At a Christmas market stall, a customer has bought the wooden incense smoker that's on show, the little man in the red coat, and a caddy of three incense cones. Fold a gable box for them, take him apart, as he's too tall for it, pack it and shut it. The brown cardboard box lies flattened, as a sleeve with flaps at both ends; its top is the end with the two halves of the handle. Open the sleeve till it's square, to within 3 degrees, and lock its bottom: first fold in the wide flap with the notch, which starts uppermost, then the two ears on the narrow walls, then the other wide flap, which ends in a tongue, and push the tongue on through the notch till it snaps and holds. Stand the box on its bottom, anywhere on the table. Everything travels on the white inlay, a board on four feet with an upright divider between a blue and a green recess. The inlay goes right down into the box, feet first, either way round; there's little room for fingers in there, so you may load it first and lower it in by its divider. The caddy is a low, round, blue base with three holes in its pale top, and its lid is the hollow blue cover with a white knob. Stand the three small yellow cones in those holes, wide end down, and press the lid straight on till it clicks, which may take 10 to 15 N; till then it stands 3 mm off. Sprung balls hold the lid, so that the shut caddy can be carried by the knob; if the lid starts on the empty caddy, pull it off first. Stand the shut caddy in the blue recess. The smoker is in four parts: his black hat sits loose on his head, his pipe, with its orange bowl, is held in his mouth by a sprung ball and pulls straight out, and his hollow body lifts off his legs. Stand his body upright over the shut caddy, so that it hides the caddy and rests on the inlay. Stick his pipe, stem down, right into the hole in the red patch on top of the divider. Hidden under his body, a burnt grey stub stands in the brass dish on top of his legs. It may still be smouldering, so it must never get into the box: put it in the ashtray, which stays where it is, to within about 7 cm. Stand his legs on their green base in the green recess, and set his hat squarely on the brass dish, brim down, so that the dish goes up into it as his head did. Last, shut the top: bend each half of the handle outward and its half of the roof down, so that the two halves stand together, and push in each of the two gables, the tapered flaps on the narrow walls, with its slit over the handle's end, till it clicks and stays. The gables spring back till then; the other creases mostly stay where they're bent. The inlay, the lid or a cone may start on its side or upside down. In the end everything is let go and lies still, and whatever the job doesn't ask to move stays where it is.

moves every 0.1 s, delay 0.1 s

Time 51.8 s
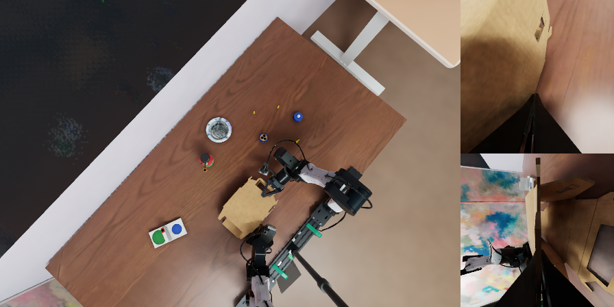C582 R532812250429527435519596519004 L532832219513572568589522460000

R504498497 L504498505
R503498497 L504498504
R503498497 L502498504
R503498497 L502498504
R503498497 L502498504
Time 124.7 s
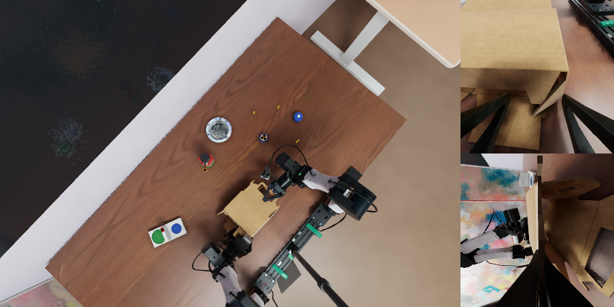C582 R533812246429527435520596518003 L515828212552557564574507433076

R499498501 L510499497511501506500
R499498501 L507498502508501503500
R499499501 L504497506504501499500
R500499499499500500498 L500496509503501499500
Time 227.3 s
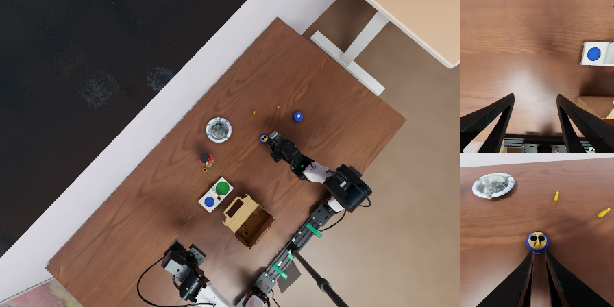C582 R541826312446563556573501568019 L457790195481597515567502574062

R488470516503500503500
R485467525499501500505
R481463532496502497505
R479460543496503497506
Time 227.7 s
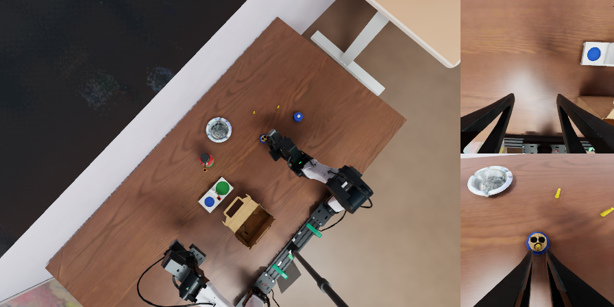C582 R540826314451571551573502568022 L457790195481597515567502574062

R478463548495504497500
R481476546493504495500
R482483543492503493500
R483485542493503494505
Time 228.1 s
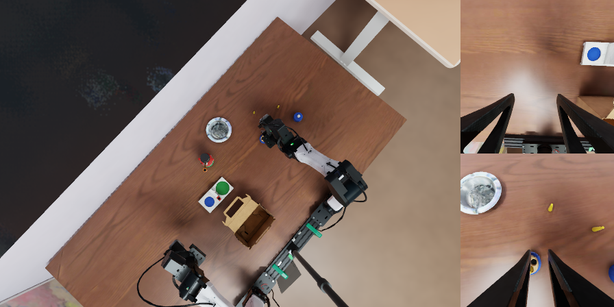C582 R535821325462582542576502565027 L457790195481597515567502574062

R483485542494503495505
R487485532498502498500
R489488529498502499500
R491491525497502498500
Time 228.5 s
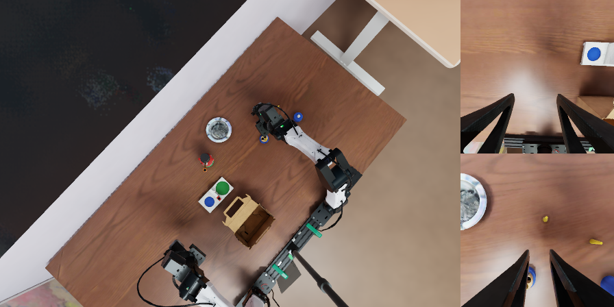C582 R531821334471590533578502563031 L457790195481597515567502574062

R490493528498502498500
R492491522
R494491519501501500500
R495490518500502500500
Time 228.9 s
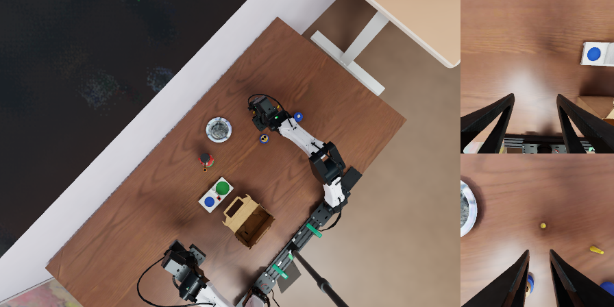C582 R529823339476593527578502562031 L457790195481597515567502574062

R494491519500502500500
R495493519500502500500
R496493518500502500500
R496492518501502500500
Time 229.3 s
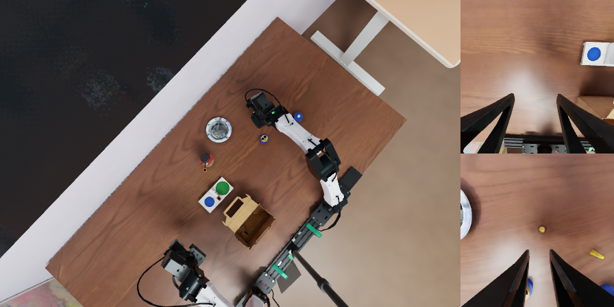C582 R528825341480595523579502562031 L457790195481597515567502574062

R496491517501502500500
R497490514502502501500
R498489512503502502500
R499488511503501502500
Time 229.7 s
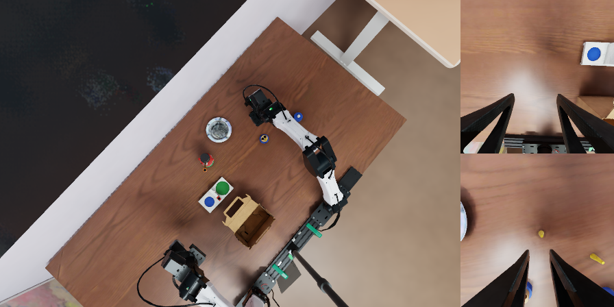C582 R528826343482596521579502561031 L457790195481597515567502574062

R499488511503501502500
R498488511504501502500
R499491508503501502500
R499494505
